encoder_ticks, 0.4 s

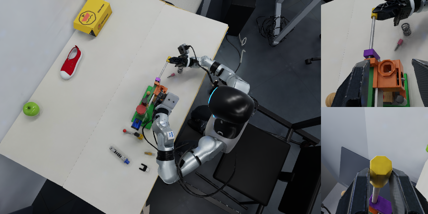R joints -23 -34 -4 26 98 38 52, 348 -183 151, 73 52 45, 50 5 -87, 16. L joints -82 81 -39 -30 -70 39 -32, 264 19 268, 28 -83 -48, -93 -10 -36, 39. Camera 156 274 1159, 11 -21 -97, -88 -47 0
1782,1659,2001,2346,3165,2480,2642,16,1110,2968,1609,1708,1257,2486,1681,39

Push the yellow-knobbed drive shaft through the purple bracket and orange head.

1795,1713,1954,2295,3117,2498,2603,0,1110,2968,1609,1708,1257,2486,1681,40
